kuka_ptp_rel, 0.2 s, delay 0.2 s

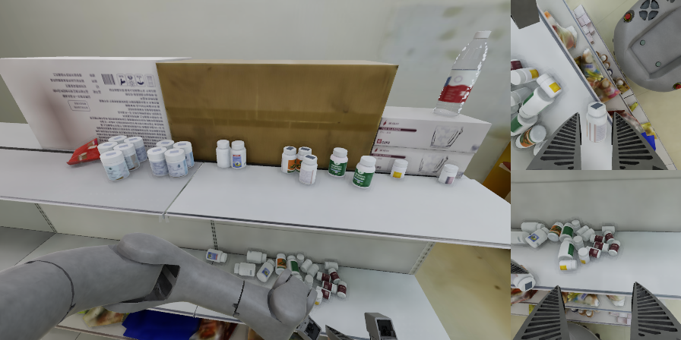R joints -100 0 6 -135 2 -44 5, 351 -258 130, 67 1 -74, -1 -100 -2, 119. L joints -5 10 112 -97 26 63 -57, 400 -56 82, 28 2 -96, -75 62 -21, 55. Base. Camera 59 24 855, 86 0 -50, 0 -100 0

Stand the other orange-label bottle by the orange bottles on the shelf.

L: PTP_REL {A1 2.23, A2 -1.14, A3 -0.64, A4 5.62, A5 -0.50, A6 -3.55, A7 2.42}
L: GRIP(56.4)
